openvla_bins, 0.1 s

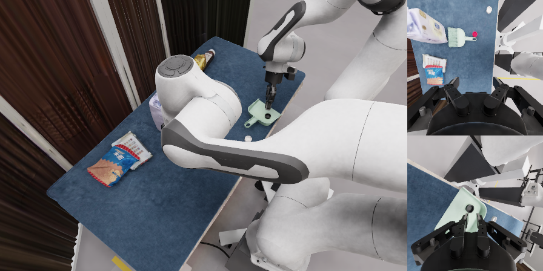R 298 -140 1142, -9 91 40, -11 39 -91, 22. L -52 47 733, 0 54 84, 83 46 -30, 85. Camera 936, 0 -55 -83

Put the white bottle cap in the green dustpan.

125 129 123 136 120 120 65 128 128 128 128 128 128 255
